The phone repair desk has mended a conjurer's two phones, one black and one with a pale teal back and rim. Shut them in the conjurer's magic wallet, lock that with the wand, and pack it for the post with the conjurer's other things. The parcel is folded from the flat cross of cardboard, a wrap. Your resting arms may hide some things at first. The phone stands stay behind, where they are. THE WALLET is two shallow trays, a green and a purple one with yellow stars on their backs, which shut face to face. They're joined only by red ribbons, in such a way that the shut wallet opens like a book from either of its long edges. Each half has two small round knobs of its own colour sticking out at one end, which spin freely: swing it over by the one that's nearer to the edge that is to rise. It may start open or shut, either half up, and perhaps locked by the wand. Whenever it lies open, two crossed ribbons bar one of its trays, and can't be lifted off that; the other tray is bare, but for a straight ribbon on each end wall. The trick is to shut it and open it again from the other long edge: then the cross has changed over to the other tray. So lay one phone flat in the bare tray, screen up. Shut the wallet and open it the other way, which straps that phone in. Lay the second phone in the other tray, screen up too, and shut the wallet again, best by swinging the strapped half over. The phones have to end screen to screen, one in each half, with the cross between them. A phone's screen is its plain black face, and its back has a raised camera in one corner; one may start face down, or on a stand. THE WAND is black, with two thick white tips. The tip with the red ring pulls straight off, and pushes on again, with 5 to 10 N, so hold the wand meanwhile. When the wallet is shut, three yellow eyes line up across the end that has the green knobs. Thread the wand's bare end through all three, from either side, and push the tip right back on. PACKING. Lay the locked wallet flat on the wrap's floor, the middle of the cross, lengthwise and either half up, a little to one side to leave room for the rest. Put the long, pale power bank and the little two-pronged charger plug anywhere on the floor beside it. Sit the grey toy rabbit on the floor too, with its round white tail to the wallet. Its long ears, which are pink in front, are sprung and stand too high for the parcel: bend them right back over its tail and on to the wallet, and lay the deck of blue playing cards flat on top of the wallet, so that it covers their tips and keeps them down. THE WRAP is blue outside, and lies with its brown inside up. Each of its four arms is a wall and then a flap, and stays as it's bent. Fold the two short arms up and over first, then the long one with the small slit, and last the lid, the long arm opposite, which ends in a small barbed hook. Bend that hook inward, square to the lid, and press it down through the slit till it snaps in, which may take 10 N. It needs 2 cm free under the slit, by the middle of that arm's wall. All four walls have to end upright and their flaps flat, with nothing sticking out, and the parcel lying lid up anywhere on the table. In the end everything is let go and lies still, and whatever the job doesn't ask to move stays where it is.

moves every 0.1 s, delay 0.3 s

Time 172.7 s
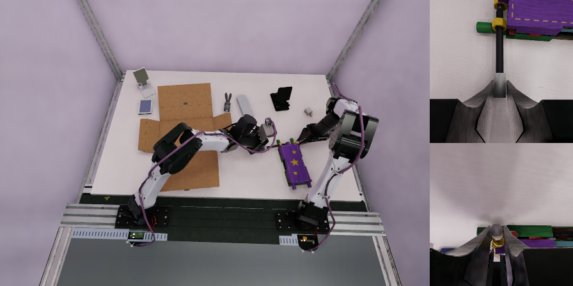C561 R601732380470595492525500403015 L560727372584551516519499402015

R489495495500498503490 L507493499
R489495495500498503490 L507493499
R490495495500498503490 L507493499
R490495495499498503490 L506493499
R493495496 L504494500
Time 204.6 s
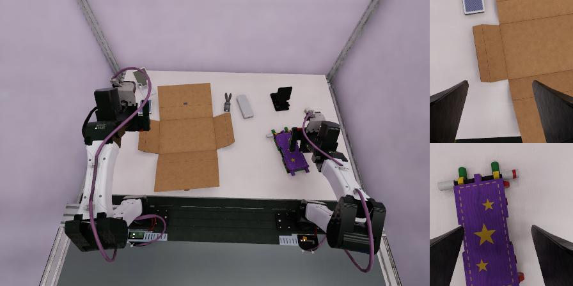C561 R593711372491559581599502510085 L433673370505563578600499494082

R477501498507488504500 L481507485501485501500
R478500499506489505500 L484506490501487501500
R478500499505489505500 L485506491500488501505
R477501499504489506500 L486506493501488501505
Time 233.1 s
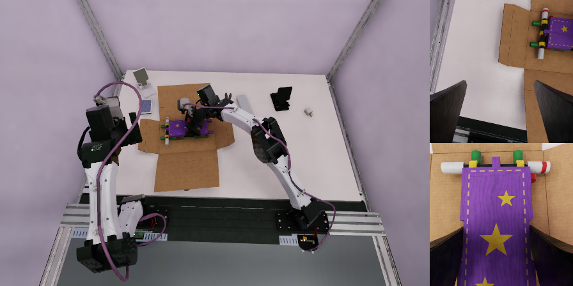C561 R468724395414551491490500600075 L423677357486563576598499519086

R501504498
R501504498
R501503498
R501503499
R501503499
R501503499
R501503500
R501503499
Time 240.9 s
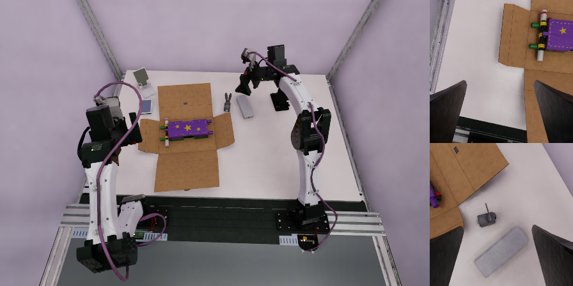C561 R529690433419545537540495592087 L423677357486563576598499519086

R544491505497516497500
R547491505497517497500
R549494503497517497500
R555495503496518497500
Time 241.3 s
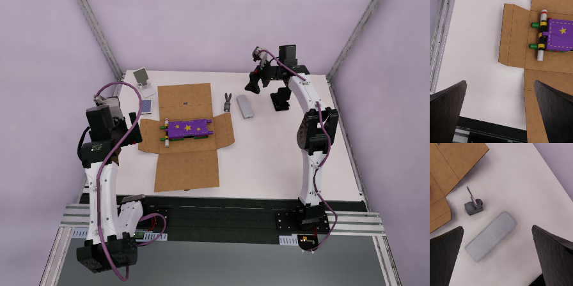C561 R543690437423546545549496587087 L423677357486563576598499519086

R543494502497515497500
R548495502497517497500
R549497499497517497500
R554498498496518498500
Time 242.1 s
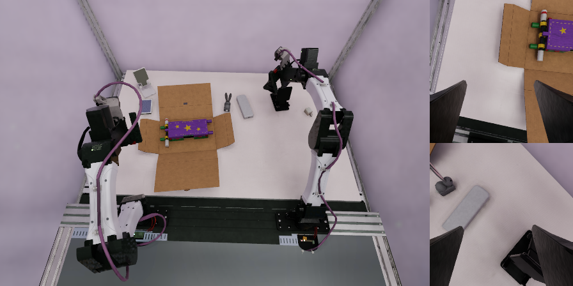C561 R566692439433547558564497577087 L423677357486563576598499519086

R542498495497515498500
R547499495497517497500
R547499494497517497500
R552503491496518498500
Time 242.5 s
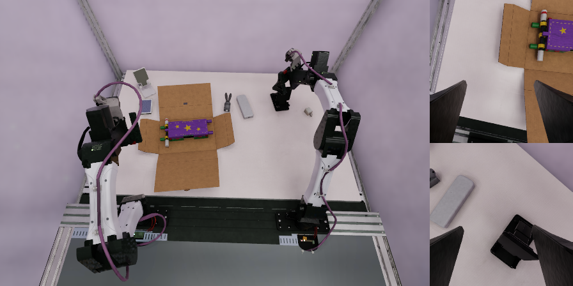C561 R577694439439548563571498570087 L423677357486563576598499519086

R541501492496516498500
R545503492497517498500
R546505490497517498500
R551508487497518498500
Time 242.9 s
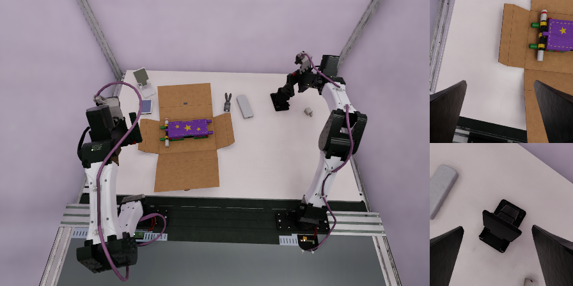C561 R588697438445548568577499563087 L423677357486563576598499519086

R541503490497515498500
R543505490497516498500
R541507490497516498500
R541513488497516499500
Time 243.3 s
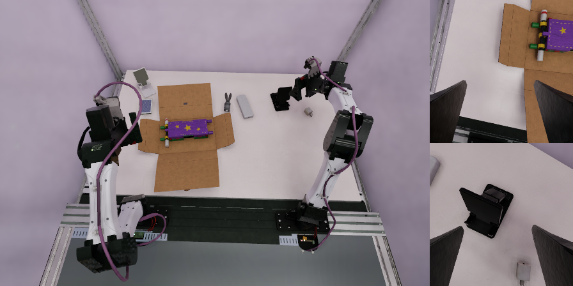C561 R599702435451549572583500556087 L423677357486563576598499519086

R535511489496514499500
R532509491497513498500
R527507494498512498500
R522509493497511498500
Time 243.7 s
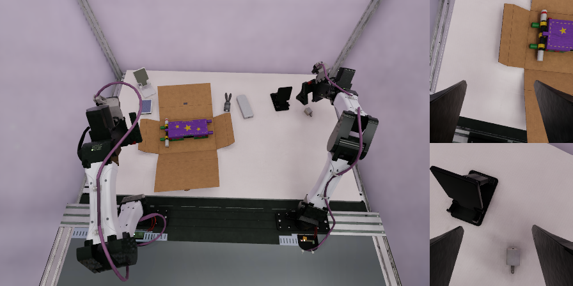C561 R608707433457550575587501549087 L423677357486563576598499519086

R519510493496511499500
R519507494496511499500
R520507494497510499500
R518506494496510499500
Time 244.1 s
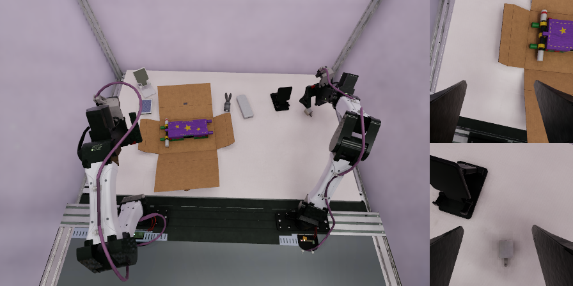C561 R612710431460550577589500546087 L423677357486563576598499519086

R516508494496509499500
R514509495495509499500
R513511494495509499500
R513510494495509499500
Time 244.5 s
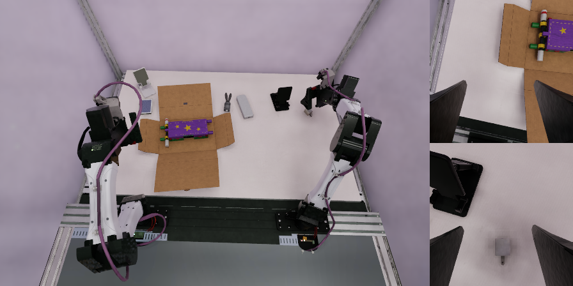C561 R614712431462549578590500544087 L423677357486563576598499519086

R513510494495508499500
R513507495494508499500
R513506495495508499500
R513506495494508500500
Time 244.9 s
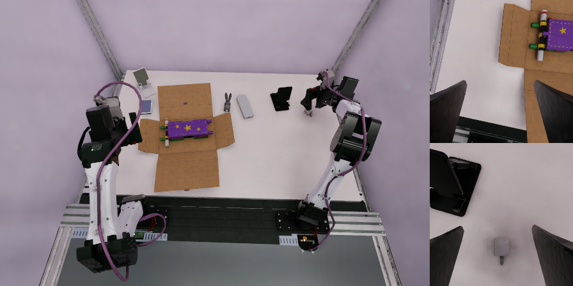C561 R614713431463549579590499543087 L423677357486563576598499519086

R513506495494508500500
R513506495494508500500
R513506495494508499500
R513506495494508500500
R511506495495508500500
R509505495495507500500
R508505495495506500500
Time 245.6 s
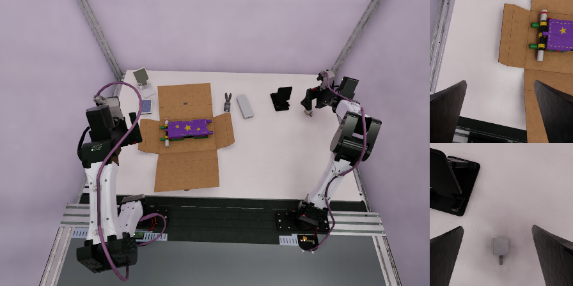C561 R615713431463549579590499543087 L423677357486563576598499519086

R508505495495506500500
R508505495495506500500
R508505495495506500500
R508505495495506500500
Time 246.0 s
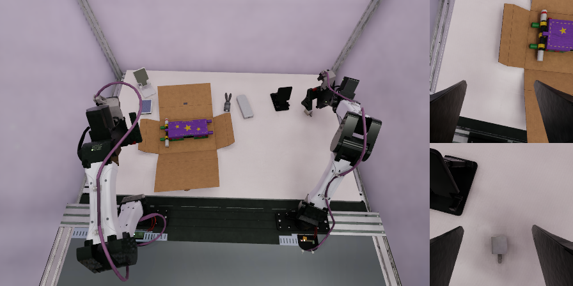C561 R616713431465549579591499541087 L423677357486563576598499519086

R508505495495506500500
R507505495496505500500
R505503496497503500500
R502501497
R500500498
hold
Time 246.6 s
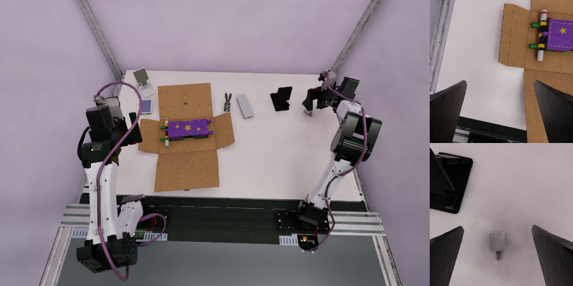C561 R617714430468552579593500538087 L423677357486563576598499519086

hold
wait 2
R499503498499498500494
R499506497500497499494
R498514496500493499465
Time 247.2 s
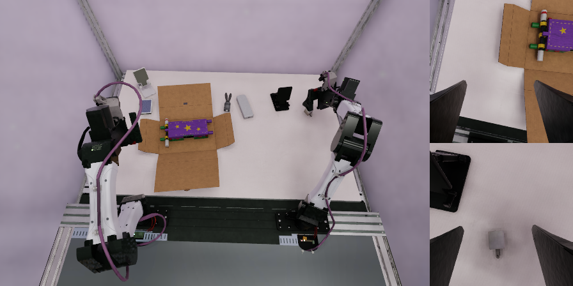C561 R618715430468552579593500537087 L423677357486563576598499519086

R498520495500491499469
R497521495500490500478
R495527495499491501500
R493530496499492501500
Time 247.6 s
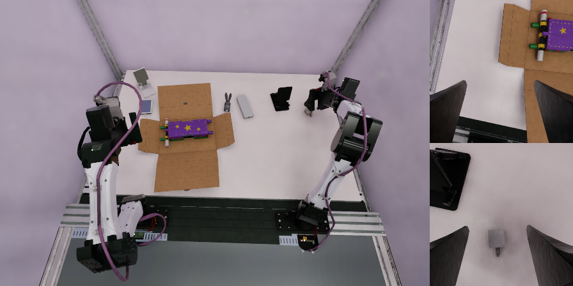C561 R618715429468553579593500538063 L423677357486563576598499519086

R492529496499492502500
R493524497499493501500
R494520500501494501500
R496518500501495501500
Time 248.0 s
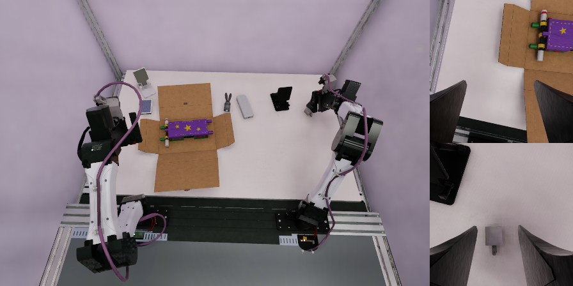C561 R619718428465553577591499541051 L423677357486563576598499519086

R495520500501496501500
R495519500501496501500
R496520500501496501500
R496518501501496501500
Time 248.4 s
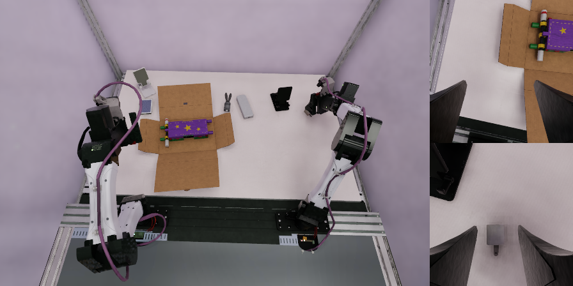C561 R618721428464554576590500543051 L423677357486563576598499519086

R496516501501496501500
R496514501501496501500
R495513500501496501500
R495513500501496501500
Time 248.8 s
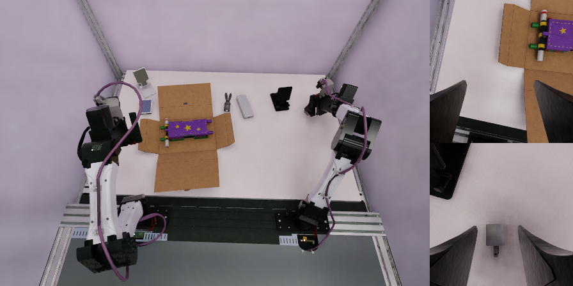C561 R618723428464554576590500543051 L423677357486563576598499519086

R496513500501496501500
R495512500501496501500
R495512500501496501500
R495512500501496501500
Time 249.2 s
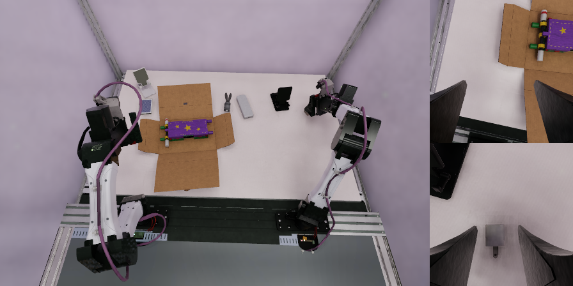C561 R618724428464554576590500543051 L423677357486563576598499519086

R495513500501496501500
R495513500501496501500
R496512500500496501500
R497509500501497501500
R497506500501497501500
R497505501501497500500
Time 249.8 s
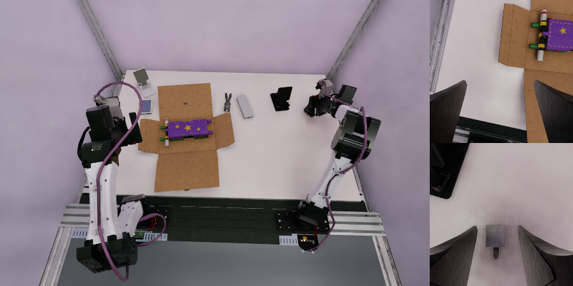C561 R618725428463554576590500544051 L423677357486563576598499519086

R497506500
R497506500
R497506500
R497506500
R497506500
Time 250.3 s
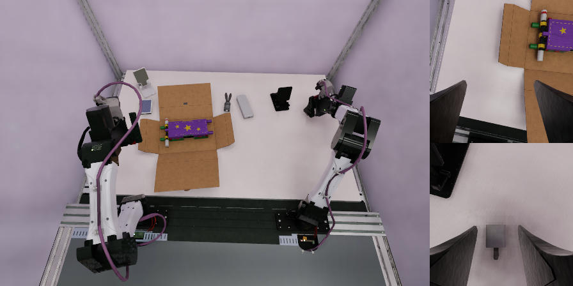C561 R618725428462553576590500544051 L423677357486563576598499519086

R497506500
R498505500
R498503500
hold
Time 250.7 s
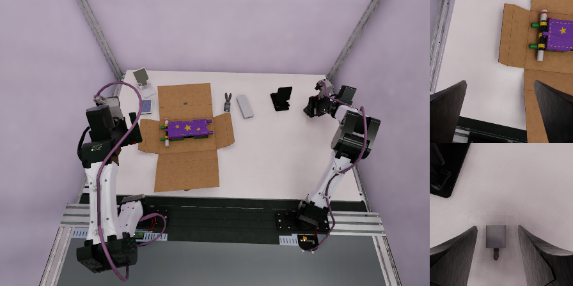C561 R618726428462553576589500545051 L423677357486563576598499519086

hold
hold
R500499500500500501460
R500499500500500501460
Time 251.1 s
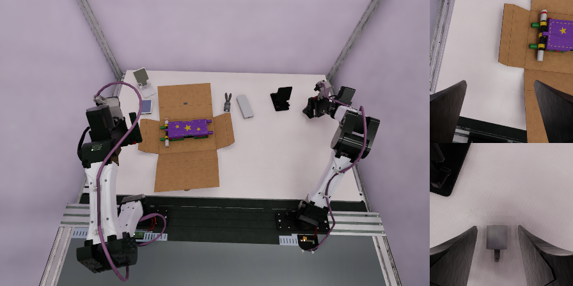C561 R617727428461553575589500546051 L423677357486563576598499519086

R500499500500500500461
R500500500500500500476
R500500500500500500476
R500500500500500500476
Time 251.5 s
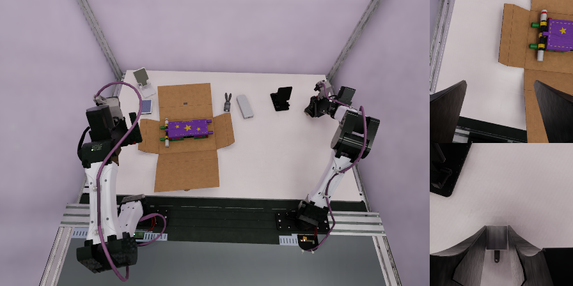C561 R617727428460553575588500547025 L423677357486563576598499519086

R501494500
R500489500
R497476500
R493463500500499500490
R481452498499497501490
R471440496499496501490
R460437497501493500490
R452439499503492499490
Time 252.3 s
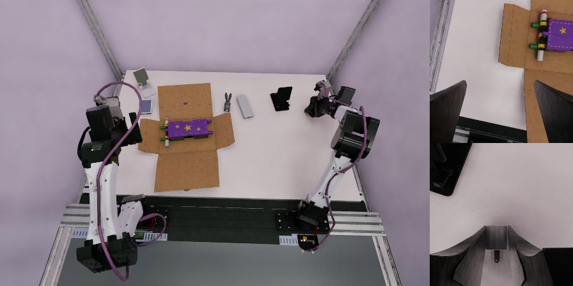C561 R617727428460553575588501547025 L423677357486563576598499519086

R450447499502491499490
R465460498501495500490
R467466498500495500490
R466466498501495500490
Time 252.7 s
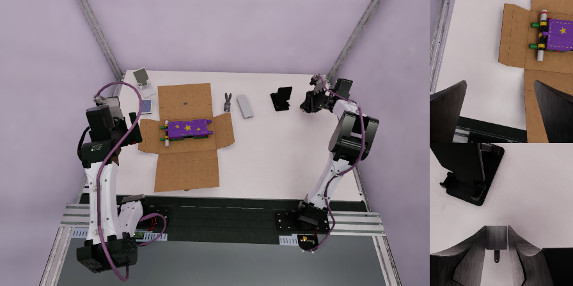C561 R606717426454555570585503553025 L423677357486563576598499519086

R459461499501494500490
R465459501503495499490
R462457502504495499490
R463459501503495499490
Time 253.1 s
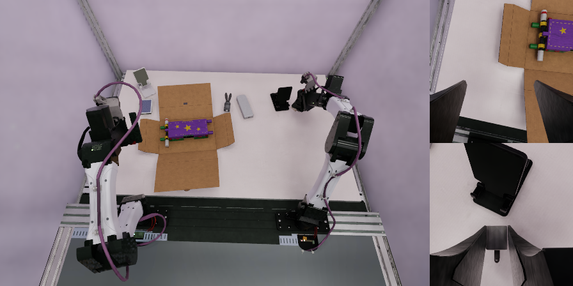C561 R595715425449557564580506559025 L423677357486563576598499519086

R459460500502494500490
R467463500502496499490
R465465498502496499490
R464468496502496499490
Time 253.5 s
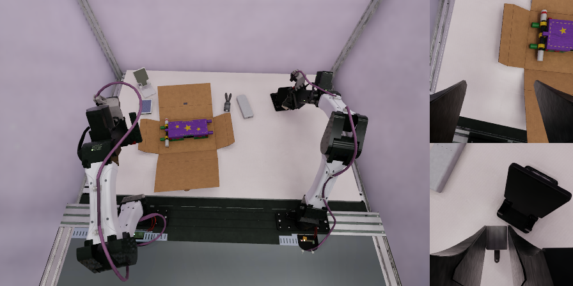C561 R583711425443557559575506566025 L423677357486563576598499519086

R460466496502495499490
R467465498503496499490
R466464498503496499490
R466467497502497499490
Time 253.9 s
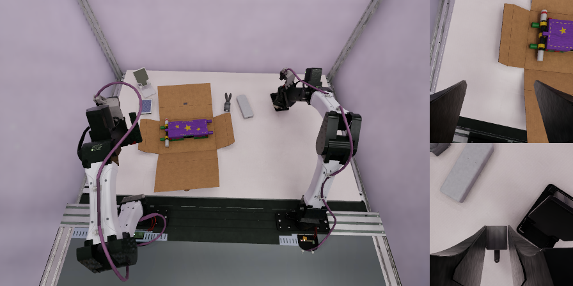C561 R571710424438557553569507572025 L423677357486563576598499519086

R460468495502496499490
R467470496502497499490
R465473494501496499490
R466475494501496499490
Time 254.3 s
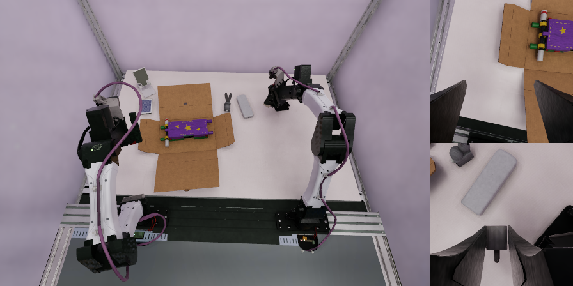C561 R561707423434557549564507577025 L423677357486563576598499519086

R461476493501495499490
R469479495501497499490
R465484493500496499490
R465487492499497499490
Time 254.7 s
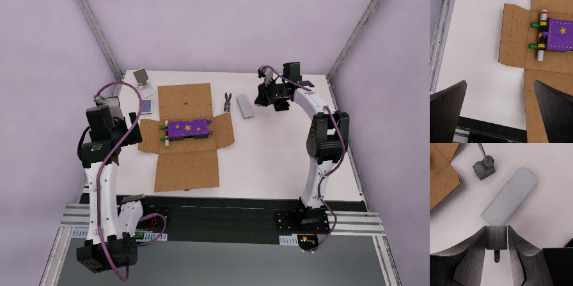C561 R548703421430557543556507582025 L423677357486563576598499519086

R461488491498496498490
R468490493498497498490
R466492492498497498490
R467494490498497498490
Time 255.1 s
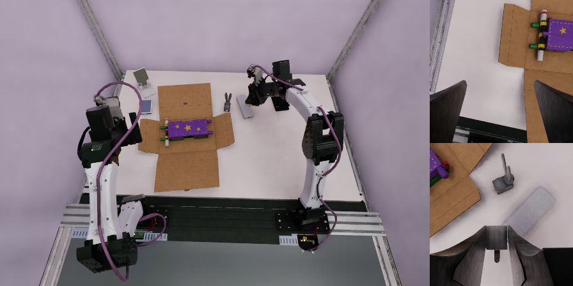C561 R538701418427556539550506586025 L423677357486563576598499519086

R462494489498496498490
R469493492499497498490
R466493490499497498490
R467494488499497498490
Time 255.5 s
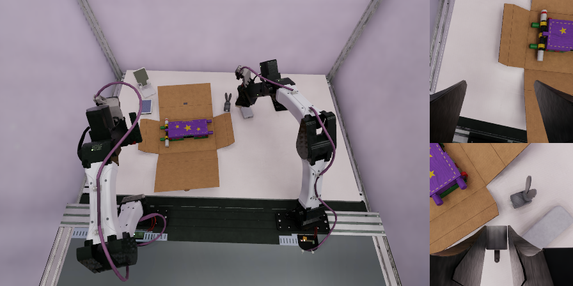C561 R527700415424556533543506590025 L423677357486563576598499519086

R462494487499496498490
R469493490499497498490
R467494488499497498490
R468494487499497498490
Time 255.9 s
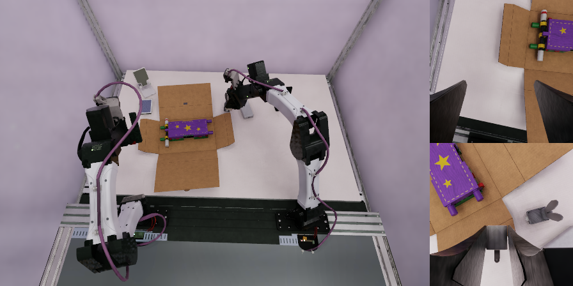C561 R516700411422557526536507593025 L423677357486563576598499519086

R463495485500496498490
R470494488
R468496485500497499490
R468496485500497499490
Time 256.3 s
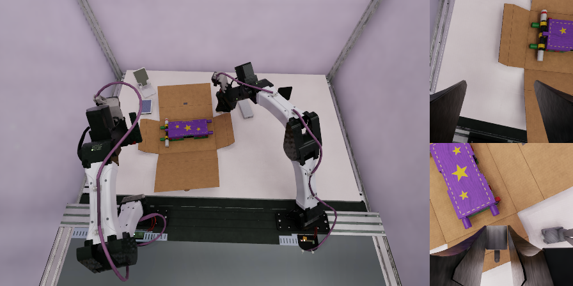C561 R503701407420557519528507596025 L423677357486563576598499519086

R464495484500497499490
R470494489
R468495485500497499490
R468495484501497499490
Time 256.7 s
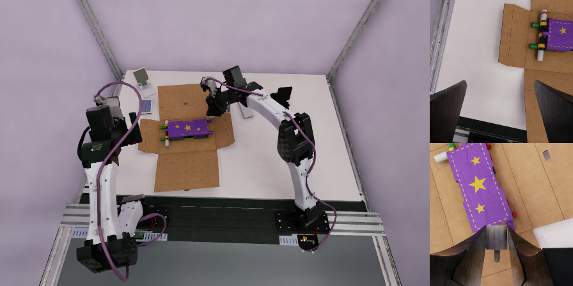C561 R493702401419558513521507598025 L423677357486563576598499519086

R464496482501496499490
R471496485
R469497483501497499490
R469497482501498499490
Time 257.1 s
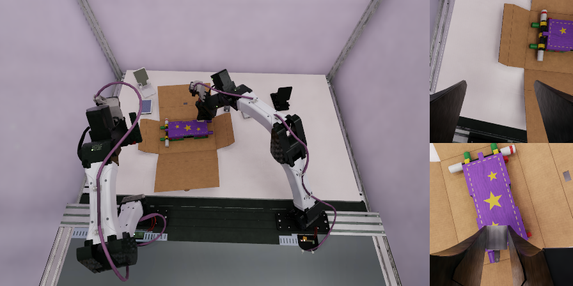C561 R483703396418557507514507599025 L423677357486563576598499519086

R465497481501497499490
R472496485
R470497482501498500490
R471499481501498500490
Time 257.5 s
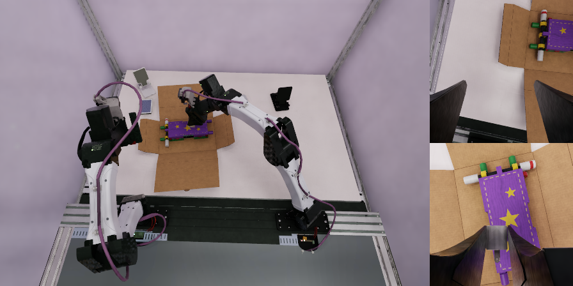C561 R474705390418557502507507599025 L423677357486563576598499519086

R466499480502497500490
R471497486503498501490
R468498484503498502490
R468499483503498502490
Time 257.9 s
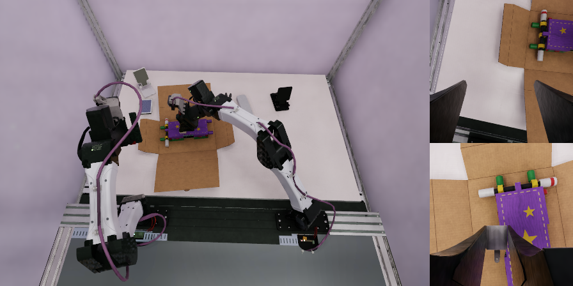C561 R464708383418557496500507600025 L423677357486563576598499519086

R465498486504498503490
R468497489505499503490
R472497490504500503490
R477496494504501504490
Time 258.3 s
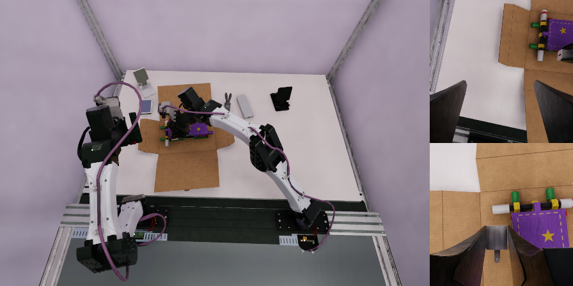C561 R455711376418557491493506600025 L423677357486563576598499519086

R479494499505502505490
R481493501505502505490
R482493501504502504490
R484495500503502503490
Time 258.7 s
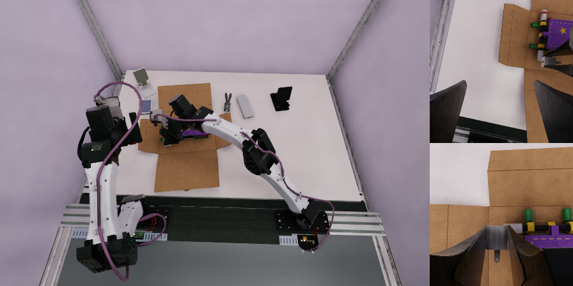C561 R448715371418556488489505599025 L423677357486563576598499519086

R486494500503502502490
R488493501503502502490
R488491501503503503490
R488491502503503503490
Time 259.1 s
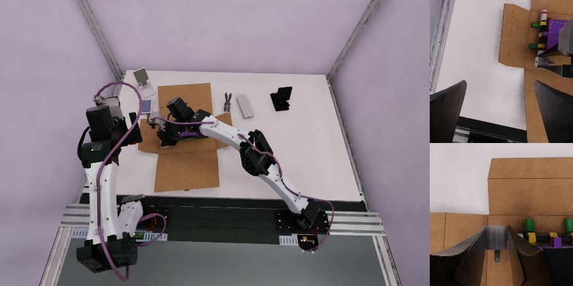C561 R445717370417554487487503599025 L423677357486563576598499519086

R490491502503503503490
R492493502503503502490
R493493502502503501490
R494494502502503501490
